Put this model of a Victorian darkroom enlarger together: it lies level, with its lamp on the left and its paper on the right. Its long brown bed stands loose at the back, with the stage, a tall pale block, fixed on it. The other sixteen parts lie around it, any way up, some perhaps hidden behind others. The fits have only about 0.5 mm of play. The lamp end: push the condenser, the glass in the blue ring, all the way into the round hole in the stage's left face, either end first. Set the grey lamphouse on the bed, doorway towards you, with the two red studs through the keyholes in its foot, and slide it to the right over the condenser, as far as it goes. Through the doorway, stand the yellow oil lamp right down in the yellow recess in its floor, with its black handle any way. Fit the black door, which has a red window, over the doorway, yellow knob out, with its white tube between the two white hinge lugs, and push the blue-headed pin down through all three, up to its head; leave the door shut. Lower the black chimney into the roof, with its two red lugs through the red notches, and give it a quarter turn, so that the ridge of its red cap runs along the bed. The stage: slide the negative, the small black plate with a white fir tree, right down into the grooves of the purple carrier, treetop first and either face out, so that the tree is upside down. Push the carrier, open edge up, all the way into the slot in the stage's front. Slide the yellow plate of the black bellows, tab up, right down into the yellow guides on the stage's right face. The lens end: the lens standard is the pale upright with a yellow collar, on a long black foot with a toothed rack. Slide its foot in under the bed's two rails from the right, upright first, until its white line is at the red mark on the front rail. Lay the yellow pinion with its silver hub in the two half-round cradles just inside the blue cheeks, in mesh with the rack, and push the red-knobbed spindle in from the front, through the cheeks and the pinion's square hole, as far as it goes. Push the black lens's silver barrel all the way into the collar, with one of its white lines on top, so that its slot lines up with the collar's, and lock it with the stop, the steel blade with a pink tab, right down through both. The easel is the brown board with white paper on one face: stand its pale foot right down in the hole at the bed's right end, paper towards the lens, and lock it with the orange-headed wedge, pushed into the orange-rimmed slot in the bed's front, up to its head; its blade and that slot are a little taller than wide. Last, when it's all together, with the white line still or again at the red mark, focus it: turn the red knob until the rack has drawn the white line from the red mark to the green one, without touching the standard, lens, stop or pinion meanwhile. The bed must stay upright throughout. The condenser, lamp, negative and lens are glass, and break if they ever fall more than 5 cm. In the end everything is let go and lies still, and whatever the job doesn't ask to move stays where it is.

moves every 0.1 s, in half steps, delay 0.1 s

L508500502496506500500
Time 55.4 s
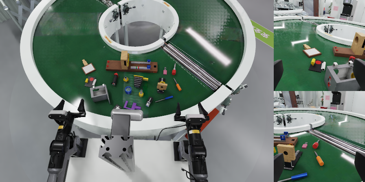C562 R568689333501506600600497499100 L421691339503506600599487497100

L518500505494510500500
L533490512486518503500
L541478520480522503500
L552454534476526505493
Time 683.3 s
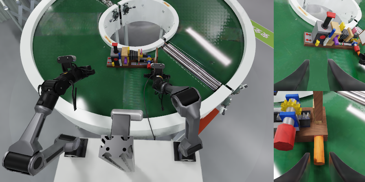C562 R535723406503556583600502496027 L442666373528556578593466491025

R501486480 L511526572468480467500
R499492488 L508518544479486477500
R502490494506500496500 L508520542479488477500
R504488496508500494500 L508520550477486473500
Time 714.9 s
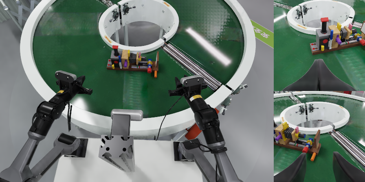C562 R552656350481531593598496522038 L441662355528539588595499470000

R500528504488502503500
R498528510488502503500
R497532516488502503500
R497534520486500501500
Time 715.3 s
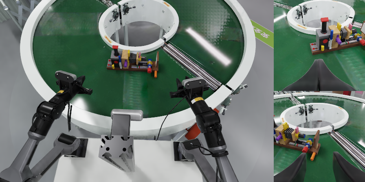C562 R553655348481530593598496521038 L441662355528539588595499470000

R497534520486500501500
R495534520486500501500
R493532520486500503500
R495530518488502503500
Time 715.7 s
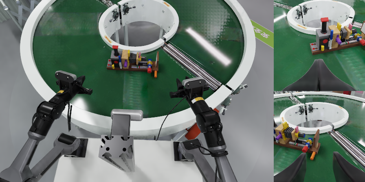C562 R553656349481532593598496521038 L441662355528539588595499470000

R497522512492500500500
R498512506
R498502502
hold
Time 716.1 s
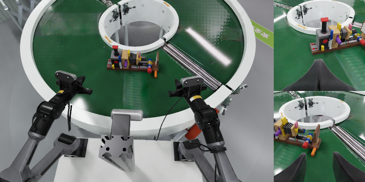C562 R552660350481536591598498521038 L441662355528539588595499470000

hold
hold
L500500500500500500540
L500500500500500500540
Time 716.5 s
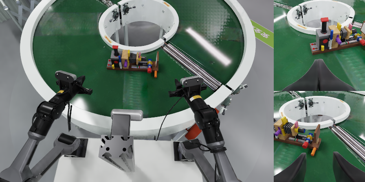C562 R552660350481536591598497521038 L441662355528539588595499470006

L500500500500500500538
L500500500500500500519
L500500500500500500506
hold
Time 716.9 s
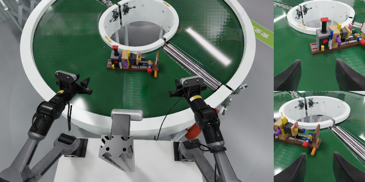C562 R552660350481536591598497521038 L441662355528539588595499470049

hold
hold
hold
hold
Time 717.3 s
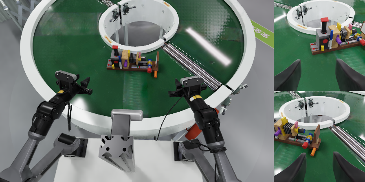C562 R552660350481536591598497521038 L441662355528539588595499470049

hold
hold
hold
hold
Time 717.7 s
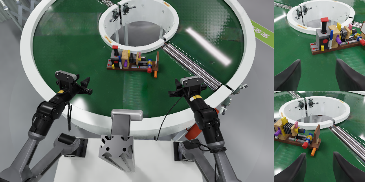C562 R552660350481536591598497521038 L441662355528539588595499470049

hold
hold
hold
hold
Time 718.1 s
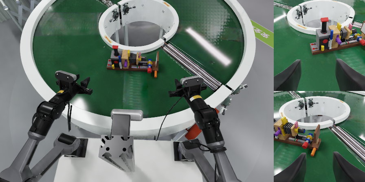C562 R552660350481536591598497521038 L441662355528539588595499470049

done
